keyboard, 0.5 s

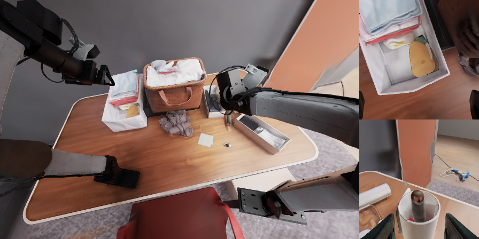R 283 348 395, 77 23 60, 62 -2 -78, 46. L -327 260 380, 7 89 46, 99 0 -15, 98. Camera 579, -7 81 58, 100 8 0

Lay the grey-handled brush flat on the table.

R> d24 f21 w22 x1
